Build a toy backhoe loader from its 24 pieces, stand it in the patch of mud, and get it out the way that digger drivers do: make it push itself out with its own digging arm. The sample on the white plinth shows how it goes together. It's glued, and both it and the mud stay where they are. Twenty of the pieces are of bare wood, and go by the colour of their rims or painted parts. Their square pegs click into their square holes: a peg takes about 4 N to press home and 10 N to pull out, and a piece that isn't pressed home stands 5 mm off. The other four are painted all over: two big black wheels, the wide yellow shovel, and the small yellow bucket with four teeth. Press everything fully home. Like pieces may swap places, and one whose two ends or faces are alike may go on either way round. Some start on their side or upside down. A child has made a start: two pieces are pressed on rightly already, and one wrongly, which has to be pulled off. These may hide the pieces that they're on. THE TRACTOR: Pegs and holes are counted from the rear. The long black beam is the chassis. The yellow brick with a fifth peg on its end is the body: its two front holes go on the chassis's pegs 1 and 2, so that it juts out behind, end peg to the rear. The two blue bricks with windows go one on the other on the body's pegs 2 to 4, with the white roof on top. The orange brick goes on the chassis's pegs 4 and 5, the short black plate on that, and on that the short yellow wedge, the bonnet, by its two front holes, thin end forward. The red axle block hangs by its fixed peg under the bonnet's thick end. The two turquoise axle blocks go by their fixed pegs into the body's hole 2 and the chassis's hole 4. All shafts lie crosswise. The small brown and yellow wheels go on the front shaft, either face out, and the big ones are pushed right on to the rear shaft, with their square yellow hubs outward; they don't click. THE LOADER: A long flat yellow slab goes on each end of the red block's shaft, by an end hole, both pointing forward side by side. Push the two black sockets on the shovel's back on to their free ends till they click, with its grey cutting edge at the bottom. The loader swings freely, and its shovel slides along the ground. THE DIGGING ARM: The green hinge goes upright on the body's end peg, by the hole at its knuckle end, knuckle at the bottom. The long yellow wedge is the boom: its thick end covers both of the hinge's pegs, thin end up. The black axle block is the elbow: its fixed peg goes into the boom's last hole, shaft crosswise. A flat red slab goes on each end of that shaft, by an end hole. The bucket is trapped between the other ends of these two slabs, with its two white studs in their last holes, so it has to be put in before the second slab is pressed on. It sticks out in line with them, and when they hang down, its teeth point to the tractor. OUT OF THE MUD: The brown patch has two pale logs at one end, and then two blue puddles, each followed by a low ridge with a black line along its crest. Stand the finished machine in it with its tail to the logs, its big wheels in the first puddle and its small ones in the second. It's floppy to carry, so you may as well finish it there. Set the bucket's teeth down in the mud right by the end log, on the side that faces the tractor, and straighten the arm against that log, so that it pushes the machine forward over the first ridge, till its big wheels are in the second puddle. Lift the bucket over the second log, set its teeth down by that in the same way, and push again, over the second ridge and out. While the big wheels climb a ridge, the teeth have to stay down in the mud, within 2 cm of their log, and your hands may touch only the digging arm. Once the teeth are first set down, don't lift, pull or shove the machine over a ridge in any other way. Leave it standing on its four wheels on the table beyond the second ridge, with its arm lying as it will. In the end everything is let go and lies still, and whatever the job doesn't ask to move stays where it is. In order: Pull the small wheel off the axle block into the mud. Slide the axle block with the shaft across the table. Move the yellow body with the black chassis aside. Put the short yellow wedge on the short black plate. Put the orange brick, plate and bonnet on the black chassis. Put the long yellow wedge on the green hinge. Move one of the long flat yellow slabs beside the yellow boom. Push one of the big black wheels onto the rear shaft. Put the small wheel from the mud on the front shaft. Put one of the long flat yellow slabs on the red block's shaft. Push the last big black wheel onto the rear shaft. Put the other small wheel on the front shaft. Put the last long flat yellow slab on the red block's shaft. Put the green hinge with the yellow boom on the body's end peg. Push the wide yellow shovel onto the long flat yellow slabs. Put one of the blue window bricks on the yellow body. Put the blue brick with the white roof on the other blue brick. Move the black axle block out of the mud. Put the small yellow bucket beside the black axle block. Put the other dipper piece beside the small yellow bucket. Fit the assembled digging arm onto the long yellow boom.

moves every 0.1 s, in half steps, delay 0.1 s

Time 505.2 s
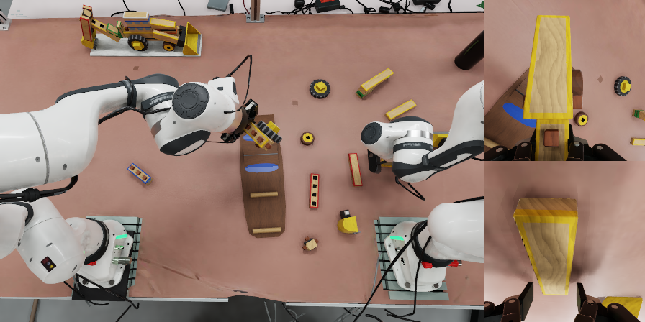C572 R654763329571571496507500600054e639606298 L501700341530591529563458565032e388596266

hold
hold
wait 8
R500498502500500500460
R500498502500500500460
